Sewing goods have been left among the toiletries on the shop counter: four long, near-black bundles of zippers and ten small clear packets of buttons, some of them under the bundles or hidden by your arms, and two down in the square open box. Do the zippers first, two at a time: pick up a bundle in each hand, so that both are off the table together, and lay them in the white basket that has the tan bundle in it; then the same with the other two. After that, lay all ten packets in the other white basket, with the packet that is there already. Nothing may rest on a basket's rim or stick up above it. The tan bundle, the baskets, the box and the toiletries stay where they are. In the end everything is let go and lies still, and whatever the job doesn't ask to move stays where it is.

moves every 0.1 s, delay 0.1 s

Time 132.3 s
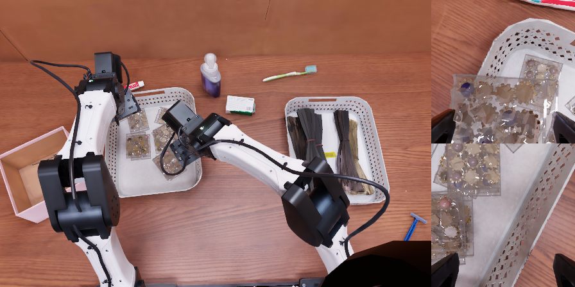C565 R485704341482593533582496557071 L430697363476592532586505550072

R527471479500499505506 L526534509498522500490
R526473479500499504508 L524536507498521500490
R527475479499500504506 L523537505497521500490
R528477477499500503508 L521539503497520500490
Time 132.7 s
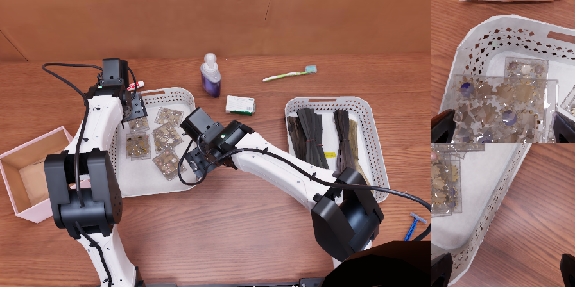C565 R496700332483594530582496557081 L433703366480590538594507534072

R530478476498500503506 L520540502498520501490
R528477476498499503506 L519545499497516500490
R526476477499499504500 L518549497496512499490
R524475477500499504500 L517546496496508497490
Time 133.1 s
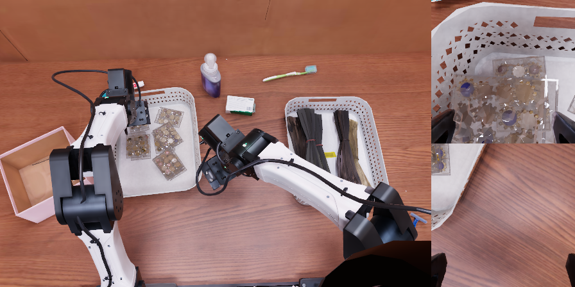C565 R507696324485595527582497557089 L435711368482589542597510521072

R523474477500499504500 L516541496496506497490
R518476481501499504500 L515529497497505496519
R515478484501499505500 L515522498498505497519
R508484490501499504500 L516520496497505496517
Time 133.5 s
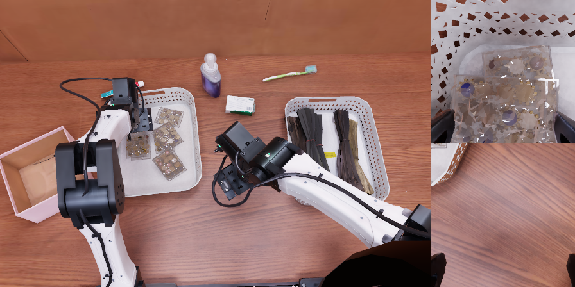C565 R515691317485595527582497557090 L435719368482589542598510519081

R504489495500500504500 L517518496496505496500
R500492498500500504500 L517504499497505496500
R499493498500500504500 L517490502499505496500
R499492498500500504500 L514475502500504497500
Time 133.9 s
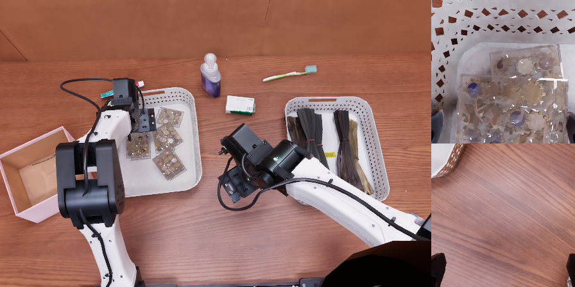C565 R517689315485595527582497557090 L436719367483590540598510518090

R499491499501500504500 L510461503502504497500
R499492499501500503500 L508454506505503497500
R499495499 L503448504507503497500
R499498500 L498449496505502496500
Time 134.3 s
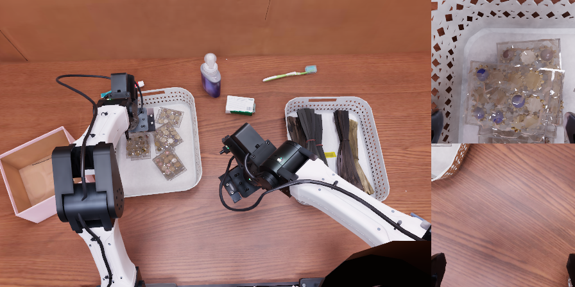C565 R517688315482595527582499557090 L436713364484592535598511516090

L497458484503503495500
L492464479502502494500
L492472473501503494500
L493481467499503494500
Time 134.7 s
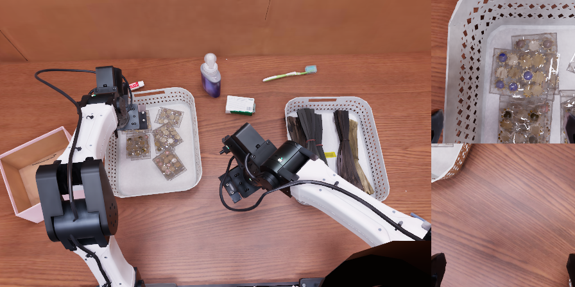C565 R516688315482595527582499557090 L433701357486593535598509517090

L495486465499504494500
L494487465499504495500
L494486465500504495500
L494486466500504495500
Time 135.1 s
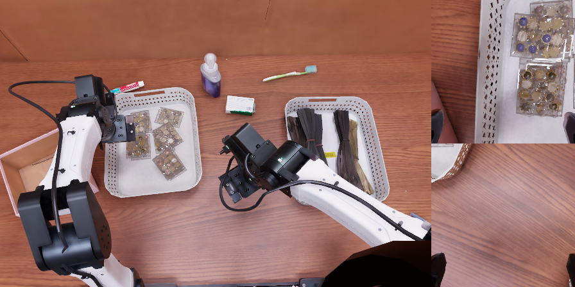C565 R517688315482595527582499557090 L428696345488594531598507516090

L494487466500504495500
L494487466500504495500
L494488466501504495500
L494488467501504495500
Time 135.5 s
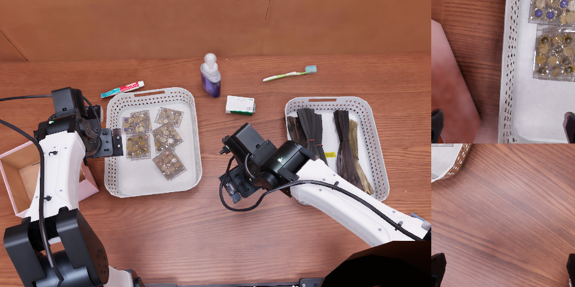C565 R517688315482595527582499557090 L423692332490595529599506516090

L499492479501505495500
L499493483502505496500
L499494484502505496500
L498493482502504496500
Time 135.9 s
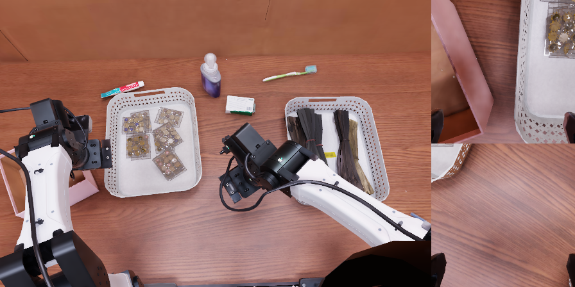C565 R517688315482595527582499557090 L420688323491596528599504515090

L502494490503503496500
L503497492503503496500
L503500491502503496500
L502501490502503496500
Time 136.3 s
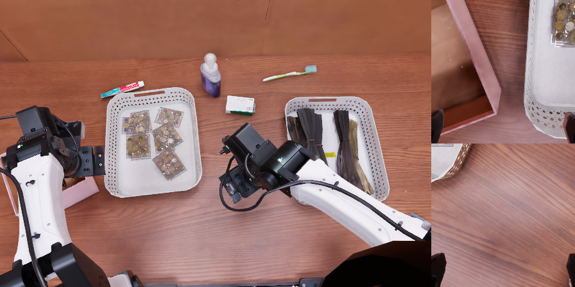C565 R517688315482595527582499557090 L417686319492596528599504515090

L502500492503503497500
L503500494503503497500
L503500494503503497500
L505500497503503496500
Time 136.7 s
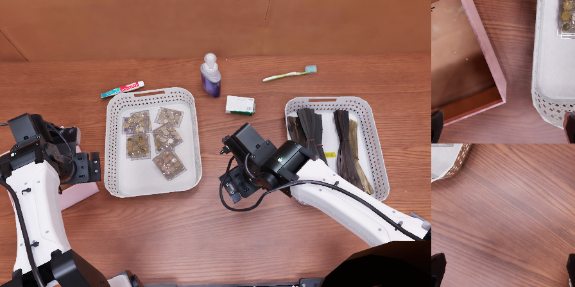C565 R517688315482595527582499557090 L416686315492596528599504514090

L505502498503503496500
L505504498502502496500
L506503499502502496500
L506501501503502497500
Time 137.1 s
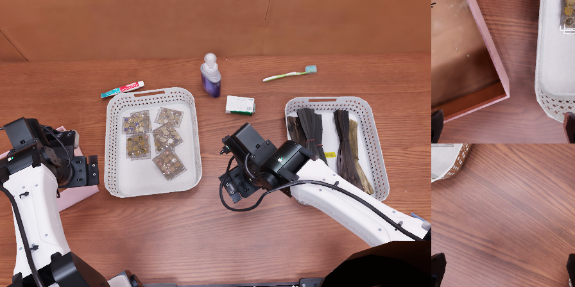C565 R517687315482595527582499557090 L415687314492596528599504514090

L506500502503502497500
L506500502503502497500
L506500503503502496500
L506500503503501496500
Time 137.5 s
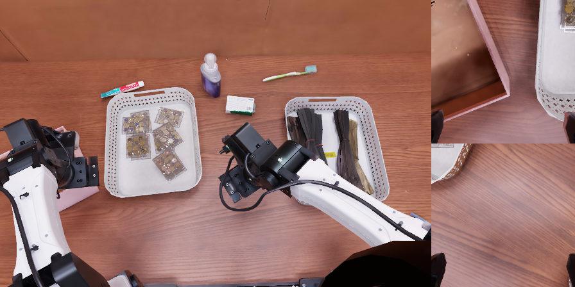C565 R516687315482594527582499557090 L415687313493596528599504513090

L505500502503501497500
L504500502
L502499501
hold
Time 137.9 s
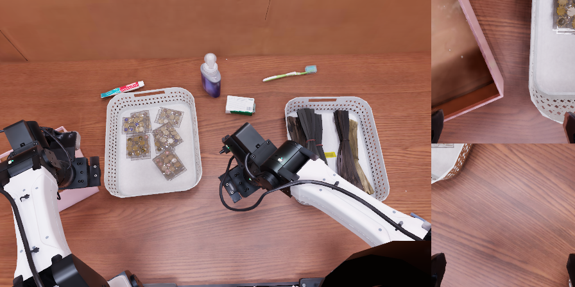C565 R516687315482594527582500557090 L416687314496595531599501512090

hold
hold
hold
hold
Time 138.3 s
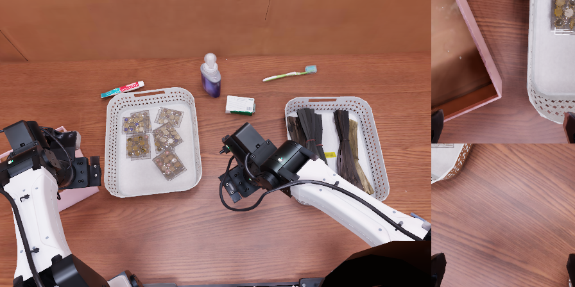C565 R516687315482594527582500557090 L417687314496595531599500512090

hold
hold
hold
hold
